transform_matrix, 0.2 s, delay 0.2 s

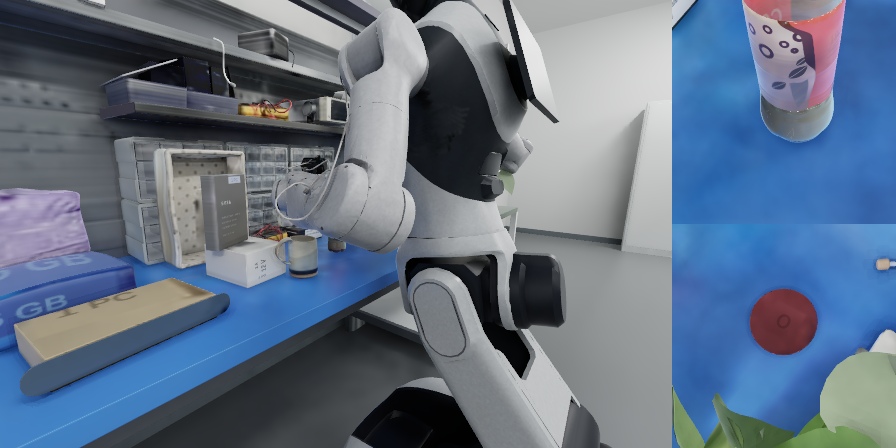R 375 -328 340, 61 52 -60, 64 -77 -1, 120. L 325 45 181, 46 -87 -19, -88 -47 0, 120. Camera -326 724 298, 66 -73 -19, -74 -67 0
right matrix: 0.463 0.644 0.609 0.375 0.385 -0.765 0.517 -0.328 0.798 -0.005 -0.602 0.340; gripper: 0.120
left matrix: 0.089 -0.883 0.460 0.325 -0.166 -0.469 -0.868 0.045 0.982 0.001 -0.188 0.181; gripper: 0.120

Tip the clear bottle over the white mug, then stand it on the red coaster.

right matrix: 0.462 0.645 0.609 0.375 0.384 -0.764 0.518 -0.328 0.799 -0.006 -0.601 0.340
left matrix: 0.088 -0.883 0.461 0.329 -0.165 -0.469 -0.868 0.034 0.982 0.000 -0.187 0.180
